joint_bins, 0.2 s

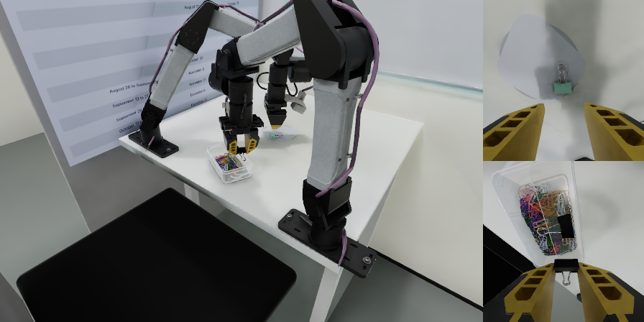R joints 78 96 70 -64 0 23, 62 -23 84, -1 -1 -100, 81 -58 0, 28. L joints -43 123 100 -68 0 3, 298 34 57, -2 1 -100, -72 -69 0, 49. Camera -410 -424 471, 63 53 -56, 65 -76 0

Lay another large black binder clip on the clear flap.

125 130 120 137 129 124 59 128 130 130 126 128 128 135
